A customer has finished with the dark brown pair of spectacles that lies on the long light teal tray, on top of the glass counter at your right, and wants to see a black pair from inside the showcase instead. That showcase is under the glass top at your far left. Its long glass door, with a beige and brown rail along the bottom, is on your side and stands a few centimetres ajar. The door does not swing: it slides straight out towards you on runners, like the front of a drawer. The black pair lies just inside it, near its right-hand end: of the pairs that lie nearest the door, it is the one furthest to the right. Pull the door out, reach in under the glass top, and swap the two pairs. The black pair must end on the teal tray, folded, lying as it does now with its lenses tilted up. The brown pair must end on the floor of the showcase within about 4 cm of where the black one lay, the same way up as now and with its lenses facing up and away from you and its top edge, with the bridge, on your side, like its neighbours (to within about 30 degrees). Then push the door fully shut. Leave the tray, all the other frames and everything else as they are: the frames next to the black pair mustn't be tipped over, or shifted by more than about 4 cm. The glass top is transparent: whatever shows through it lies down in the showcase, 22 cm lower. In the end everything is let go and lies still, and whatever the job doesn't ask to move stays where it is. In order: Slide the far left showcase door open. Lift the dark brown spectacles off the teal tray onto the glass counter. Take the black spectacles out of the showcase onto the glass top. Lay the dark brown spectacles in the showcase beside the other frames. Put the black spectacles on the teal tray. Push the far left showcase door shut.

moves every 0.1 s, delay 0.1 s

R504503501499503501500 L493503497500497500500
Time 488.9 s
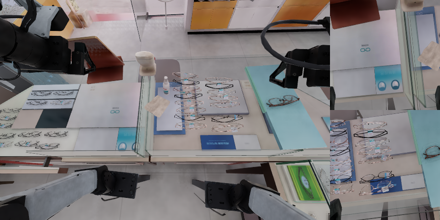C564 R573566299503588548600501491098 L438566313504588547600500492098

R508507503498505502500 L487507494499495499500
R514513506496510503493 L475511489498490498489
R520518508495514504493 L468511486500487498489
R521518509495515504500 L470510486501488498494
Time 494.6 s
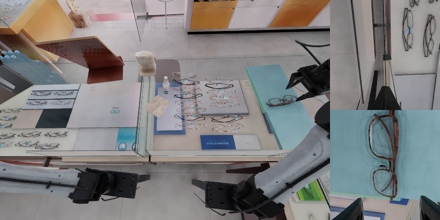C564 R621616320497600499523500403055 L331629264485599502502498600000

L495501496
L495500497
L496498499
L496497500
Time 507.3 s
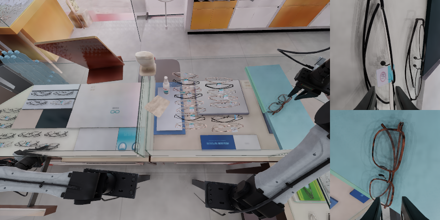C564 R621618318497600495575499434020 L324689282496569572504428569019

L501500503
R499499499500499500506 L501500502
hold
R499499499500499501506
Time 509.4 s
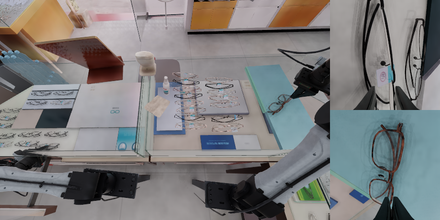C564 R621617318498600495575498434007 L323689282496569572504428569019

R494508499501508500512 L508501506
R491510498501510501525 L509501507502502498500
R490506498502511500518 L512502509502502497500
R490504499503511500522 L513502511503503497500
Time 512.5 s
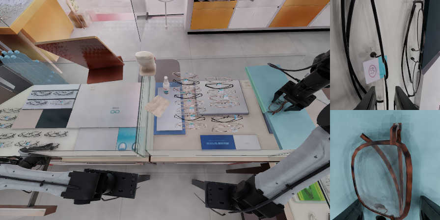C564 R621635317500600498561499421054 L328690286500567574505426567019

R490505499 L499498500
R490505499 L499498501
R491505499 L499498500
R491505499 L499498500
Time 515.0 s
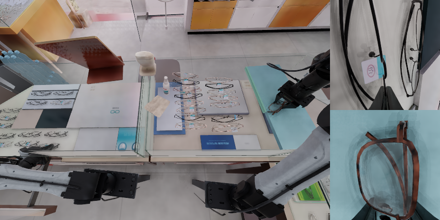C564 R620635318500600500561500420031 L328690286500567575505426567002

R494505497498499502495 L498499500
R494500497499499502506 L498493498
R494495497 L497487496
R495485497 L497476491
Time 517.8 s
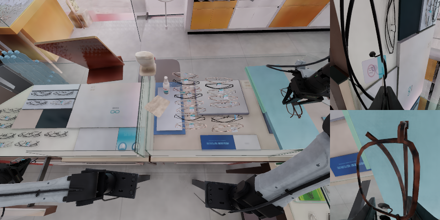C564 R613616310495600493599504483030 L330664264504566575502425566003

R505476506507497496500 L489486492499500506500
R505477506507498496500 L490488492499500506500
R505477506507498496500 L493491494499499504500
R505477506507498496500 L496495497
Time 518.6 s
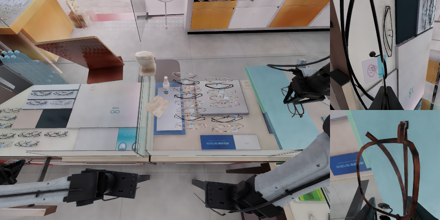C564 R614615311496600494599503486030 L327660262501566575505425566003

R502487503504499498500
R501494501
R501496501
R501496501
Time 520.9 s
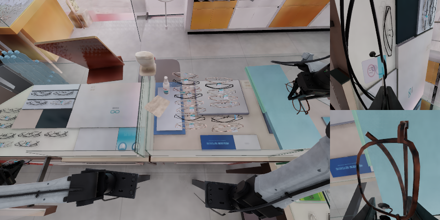C564 R612609311499600499600501490030 L328659261501566575503425566003

R469504493499484500500 L497465484500502504500
R470505493499483500500 L494462484499502506500
R468507493498482500500 L496461485499502505500
R468507492498482501500 L499463487499502504500
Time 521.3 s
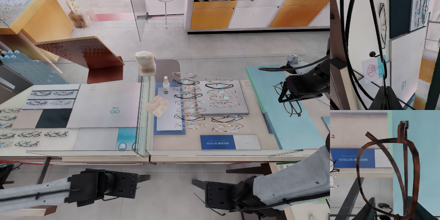C564 R602609308499600499600501507030 L329648256502566575501425566003

R467506493499481500500 L500461489499502506500
R466506492499481500500 L504458492500502505500
R468506492498482500500 L506462495500502504500
R467507492498482500500 L510463499500502504500
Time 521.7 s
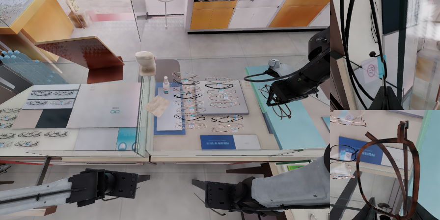C564 R590608306499600499596501527030 L331636253501566575502425566003

R466508491498481500500 L514463502500502503500
R468508491498482500500 L517468505
R467507491499481500500 L523476511500501500500
R464507491499480500500 L530484517500500499500
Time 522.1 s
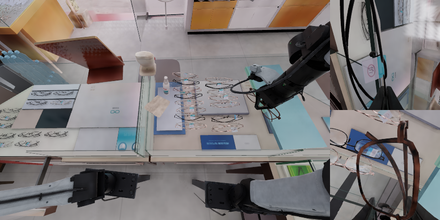C564 R579608303499600499589501545030 L335623253499567574505426567003

R469507492498483500500 L526490517
R470507492498483500500 L527495522501498498500
R469508491498483500500 L529501529501498498500
R469509491498483500500 L533503532501498496500
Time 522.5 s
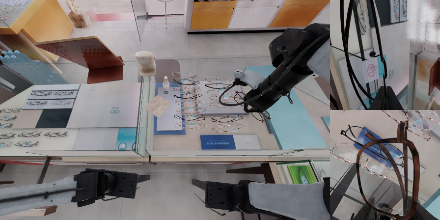C564 R569608301499600499579501562030 L343619256495568573506427568003

R468508492498483499500 L533501534502497495500
R467508491498482499500 L534501533502497495500
R469508491498483499500 L533501531502497495500
R470508491498483499500 L534502532502496495500
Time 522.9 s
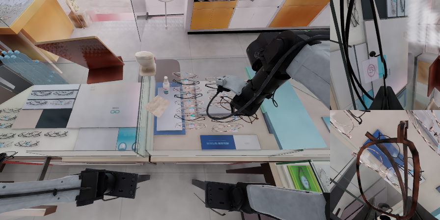C564 R557608298500600499565501576030 L353619265493568573504427569003

R469508491498483499500 L535503533502496495500
R470508491498484499500 L535503531502496493500
R470509492498483499500 L535504530502496493500
R470509493498483499500 L535505530501496493500
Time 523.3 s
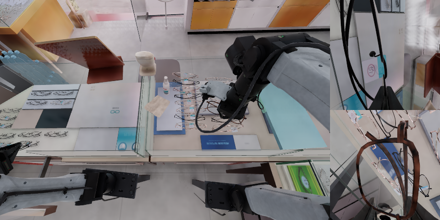C564 R546608296500600499549501587030 L363618274489567573503427568003

R472510494498484499500 L534506528500496493500
R472511494498483499500 L534506528500495493500
R471512495498482498500 L535508527499494493500
R473513496497483498500 L535509525499495492500
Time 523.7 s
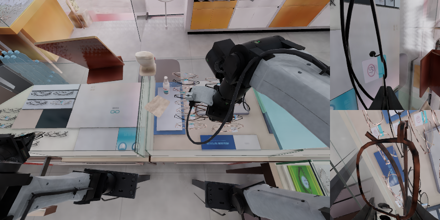C564 R536608294499600501531500595030 L373618283487566574502426567003

R472514497497483498500 L534509525499494492500
R471514499497482498500 L534510525498494492500
R471512500498483498500 L533510523498494492500
R470510502499483498500 L532511523497493492500
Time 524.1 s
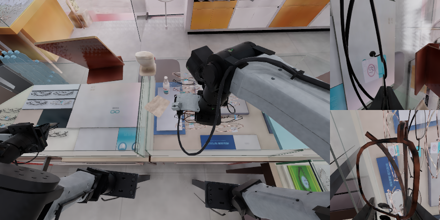C564 R527610292500600499512501599030 L385617292485566574500425566003

R468509504500482499500 L532512524497492493500
R470509504500483499500 L531512521497492493500
R470510503499482498500 L530512520496491493500
R468510503499481498500 L530513521496491494500
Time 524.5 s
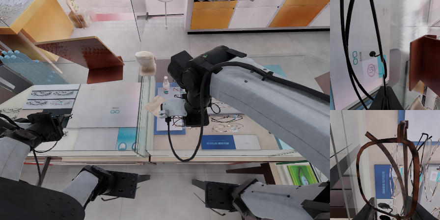C564 R518611291500600499494501600030 L396617301485565574497424565003

R469510503499482498500 L527513520495491495500
R468510502499482499500 L527515518495490495500
R466510502500481499500 L526515519495490496500
R469510501500482499500 L522515516495490496500
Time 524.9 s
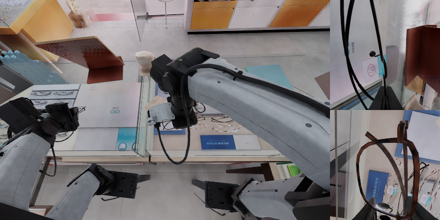C564 R508612290500600499474501597030 L407618310484565574494425565003

R465512501499480498500 L520522513495490497500
R460512501499477498500 L520530512495491498500
R455514500499474498500 L520540508493492497500
R456514497499473497500 L516544503493493498500
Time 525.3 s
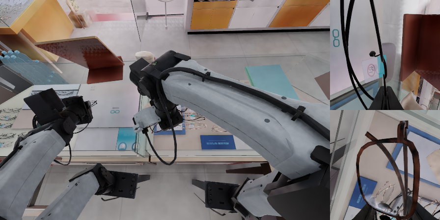C564 R496613290499600500454500589030 L416620317483564575491424564003

R459516498499473497500 L509541499493494499500
R462518498499472497500 L506537496493495499500
R471524500499472497500 L503529495494496499500
R478529500499472497500 L502523495494498500500
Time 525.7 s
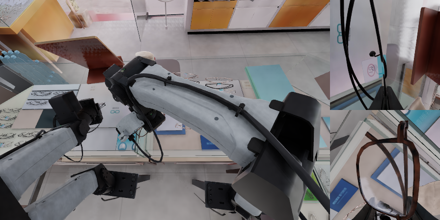C564 R482615289499600500431499572030 L419629319481566573487425564003

R483533501499471497500 L502519495494499500500
R483534502500471497500 L502516496495500500500
R485536501499470497500 L503514496495500500500
R486537500499470496500 L503514496495500500500
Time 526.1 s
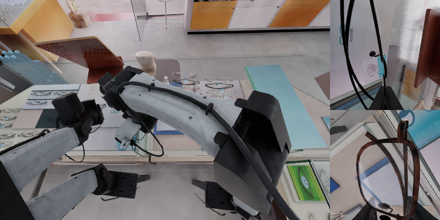C564 R477622290499600500414499551030 L419631319480566572486425565003

R491530500499478496500 L503514496495500500500
R493529499499481496500 L503514496495500500500
R493528500499484497500 L503514495495500500500
R494529500499485497500 L503514495495500500500
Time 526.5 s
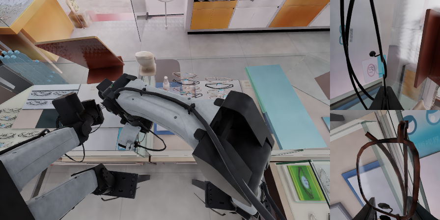C564 R474627290498600501405498531030 L419631319480566572486425565003

R497530498498489496500 L503513496495500500500
R499528497498492495500 L503513496495500500500
R501529496498495495500 L503512496495500500500
R501529495498496495500 L503512496495500500500
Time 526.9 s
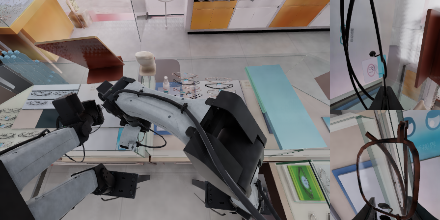C564 R472630291498600501402497521030 L419631319480566572486425565003

R503527495498497495500 L502512497495500500500
R506529494497498494500 L503512497495500500500
R506530494497498494500 L503512497495500500500
R506528494497499494500 L503512497495500500500
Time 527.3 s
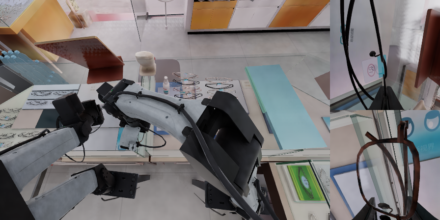C564 R471632291497600502402496519030 L419631319480566572486425565003

R506526494497499494500 L502512496495500500500
R506523495497499495500 L502512496495500501500
R506523495497499495500 L502510497496500501500
R506523495497499495500 L502509497496500500500
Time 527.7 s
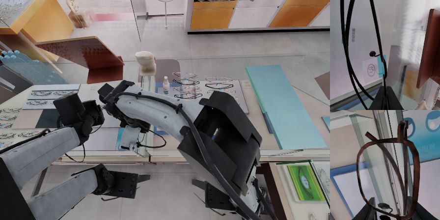C564 R471633291497600502402497518030 L419632318480567572486426565003

R506522495497500495500 L502509497496500500500
R506522495497500495500 L502509497497500500500
R506522495497500495500 L502509497497500500500
R506522495497500495500 L502509497496500500500
R506522494497500495500 L502509497496500500500
R505519495498500495500 L501509497497500500500
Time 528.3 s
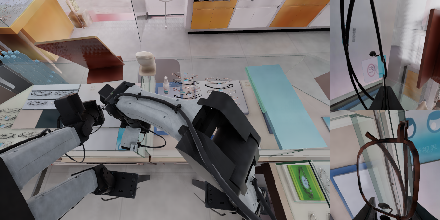C564 R471635291498600501402498518030 L419632318480567571486426566003

R503511497499500497500 L501509497497500500500
R500505499 L502509497496500500500
R501505499 L502508497497500500500
R501505499 L501508497497500500500
R501505499 L502508497497500500500
R501505499 L502508497497500500500
R501505499 L502508497497500500500
R501505499 L502509497497500500500
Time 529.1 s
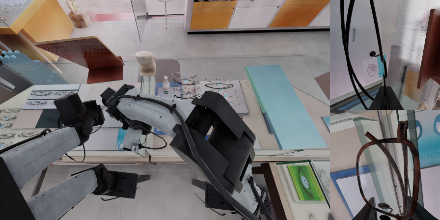C564 R472637290500600499402500518030 L419632318480567571486426566003

R501504499 L502509497497500500500
R501502500 L501507497497500500500
L501505498
L501505499
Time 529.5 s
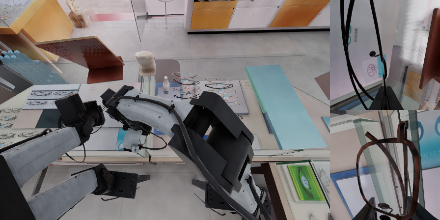C564 R472638290501600499402501517030 L419633318480568571486427566003

L501505499
L501505499
R501501500500500499515 L501505499498500500519
R500501500500500499515 L501505499498500500519
R500500500500500499509 L500504499498500500511
L500503499
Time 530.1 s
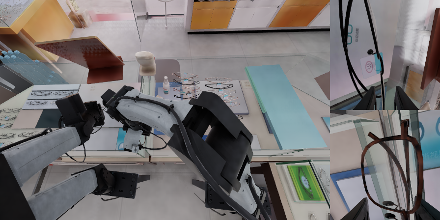C564 R472639290501600499402502517044 L419634318480568570486427567020

R499499501 L500503499
R499499502 L500503499
R499493501 L501500498
R499488501 L501497496
R498474502 L502490493
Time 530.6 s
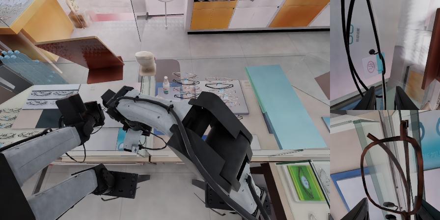C564 R473639289502600498402502517044 L420634317480569569486428568020

R496462504502501502500 L502482493
R497456507504504505500 L502476493
R500455508506508507500 L502475494
R508457509508515509500 L501472498503500502500
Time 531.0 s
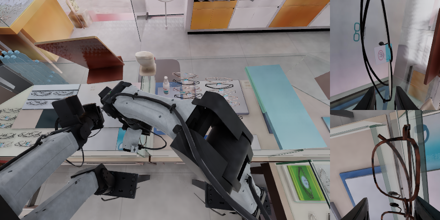C564 R474634288505600496402506518044 L421631313481572567485430570020

R514461510509520511500 L499470501504500502500
R523469509508525510495 L499469503504500502500
R528476510506527509495 L499470502503500502500
R529479509506529508494 L500471502503502502500
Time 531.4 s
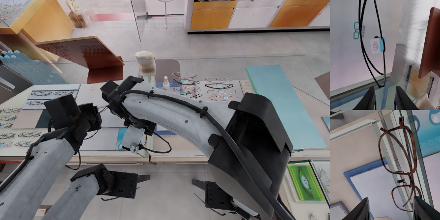C564 R478626289497600502406497534041 L422625310481571567485430570020

R529478509506529509500 L500472502504503501500
R528478509507529509500 L503477501504509501500
R529478509507529509500 L507481501503514500500
R528478509507529509500 L510486500503521500500
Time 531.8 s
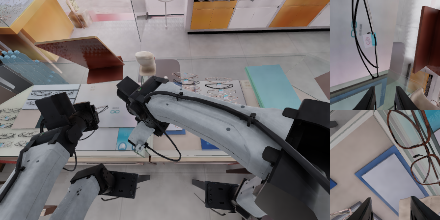C564 R487623290492599509419488557037 L423620308483571568487429570020

R529479509507529509500 L513488501504526499500
R529479510507529509495 L516489501504529499500
R529480509507529509495 L519488501505532499500
R529481509507529509494 L519487502506533499500
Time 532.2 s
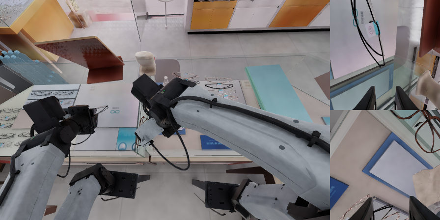C564 R496619291489598517437480575034 L425620306498572570499430572020

R529481509507529509500 L518488502507533499500
R529481509507529510495 L518488501507533499500
R529481509508530510500 L518487501508533499500
R530482508507530509500 L517486502510532500500
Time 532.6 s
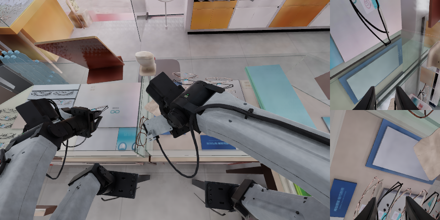C564 R504616292488596526461472587027 L431622303522572565515431571020

R530482508507529509500 L515485503511532500500
R529482509507528509500 L514486501511531500500
R529483508508528509500 L512486502511531500500
R523485507507523508495 L510487502512530501500
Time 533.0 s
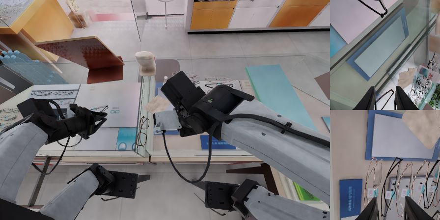C564 R512613294489594534487465593026 L436622301544571556532430564020

R519487506506519506495 L509488503513530501500
R512489506504512505500 L508489502513529500500
R508491505503508504500 L508490502513529500500
R506492504503506503500 L508491503513528500500
